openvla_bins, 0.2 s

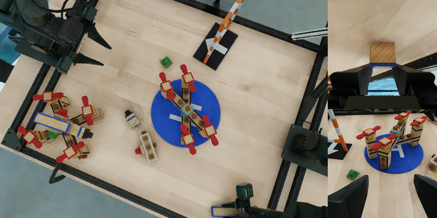R -169 -152 599, 82 40 41, -38 92 -13, 48. L 204 336 698, -69 16 70, 7 99 -15, 35. Camera 766, -1 -15 -99

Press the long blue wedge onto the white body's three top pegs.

128 128 128 128 128 128 157 128 128 128 128 128 128 66
